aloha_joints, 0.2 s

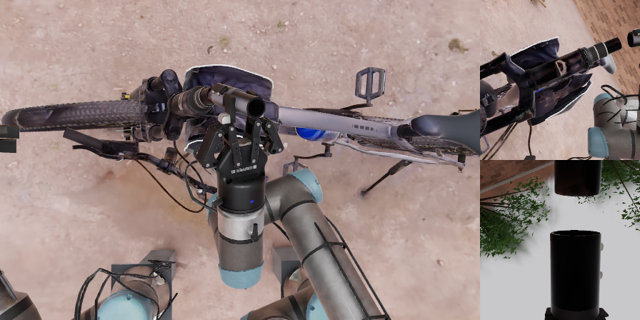R joints 112 -92 130 -249 -108 12, 412 -12 1024, 87 2 49, -20 92 32, 29. L joints 121 -80 76 -32 -142 269, 376 368 886, -2 -93 -36, -48 -31 82, 54. Camera 299 21 1610, 5 -5 -100, -1 -100 5
[2.116, -1.392, 1.327, -0.567, -2.472, 4.689, 0.62, 1.950, -1.603, 2.261, -4.341, -1.877, 0.204, 0.33]

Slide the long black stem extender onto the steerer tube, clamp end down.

[2.116, -1.392, 1.327, -0.567, -2.472, 4.689, 0.62, 1.952, -1.600, 2.261, -4.346, -1.878, 0.204, 0.00]
